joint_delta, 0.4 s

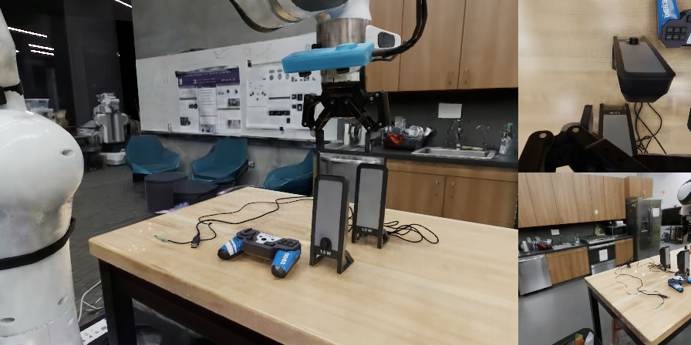R joints -8 -14 -22 -129 -4 119 -24, 425 -253 212, 4 -1 -100, 6 100 -1, 84. Camera -165 -469 305, 81 55 -20, 55 -83 -3

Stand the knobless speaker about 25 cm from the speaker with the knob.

R516696502729575431459500
